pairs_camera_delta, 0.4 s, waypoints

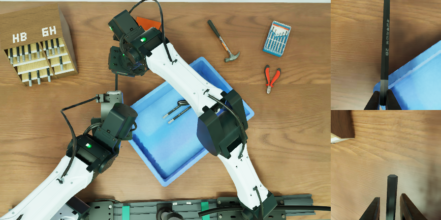R -145 -123 840, -52 18 83, 85 13 51, 18. L -141 19 792, -6 -36 93, 100 -3 6, 6. Camera 885, 3 -32 -95

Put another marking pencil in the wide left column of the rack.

R: position x=+26 y=-1 z=-31 rotation rx=+0.8 ry=+0.2 rz=-1.1 grip=-1 | L: position x=-3 y=+0 z=-4 rotation rx=+0.3 ry=+0.2 rz=+0.0 grip=-6
